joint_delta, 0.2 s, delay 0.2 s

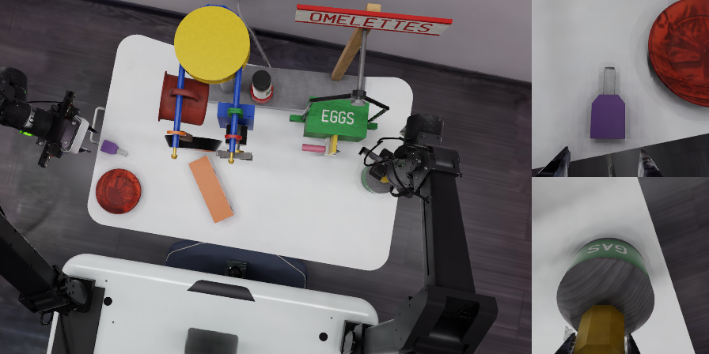R joints -1 111 78 -57 0 22, 350 -313 96, -2 1 -100, -39 -92 0, 27. L joints 25 131 87 -70 32 134, 328 355 48, -13 -62 -77, -98 20 1, 43. Camera 262 -67 999, 5 1 -100, 16 -99 0

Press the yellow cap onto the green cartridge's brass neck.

R500504498505499499515 L500500500500500500499
